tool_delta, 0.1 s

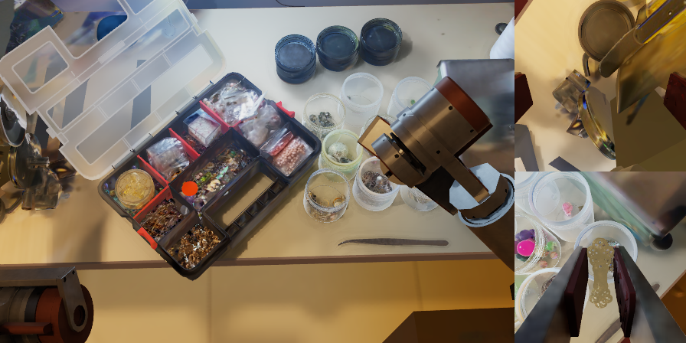R 253 859 407, 35 85 38, 74 -1 -68, 16. L -421 870 399, 0 100 -1, -75 1 66, 84. Camera 986, 0 91 42, 100 0 0

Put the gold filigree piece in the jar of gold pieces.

R497505510501501500486 L500500500500500500500
